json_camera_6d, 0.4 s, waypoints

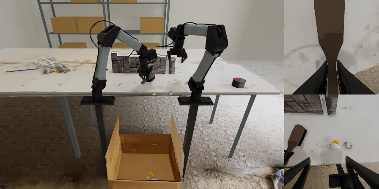R 238 -235 1183, 0 64 77, 100 -1 1, 85. L 29 -110 1236, 13 74 66, 92 16 -36, 25. Camera 560, 0 -87 -49
{"right": {"position": [0.238, -0.235, 1.183], "rotation": [-0.008, -0.771, 0.637, 1.000, -0.006, 0.007], "gripper": 0.085}, "left": {"position": [0.029, -0.110, 1.236], "rotation": [0.378, -0.647, 0.662, 0.917, 0.165, -0.362], "gripper": 0.025}}

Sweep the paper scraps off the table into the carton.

{"right": {"position": [0.238, -0.235, 1.183], "rotation": [-0.008, -0.771, 0.637, 1.000, -0.006, 0.005], "gripper": 0.085}, "left": {"position": [0.023, -0.103, 1.245], "rotation": [0.361, -0.664, 0.655, 0.928, 0.188, -0.321], "gripper": 0.000}}
